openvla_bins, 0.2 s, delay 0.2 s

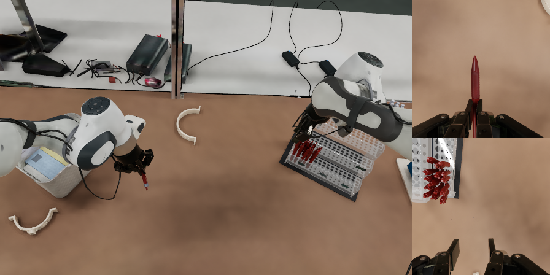R 303 -7 1065, -31 55 77, -34 70 -63, 44. L -216 112 1063, 16 54 83, 93 -36 5, 8. Camera 1097, 9 -57 -82

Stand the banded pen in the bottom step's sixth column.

111 129 119 131 116 128 128 134 125 123 124 124 110 0
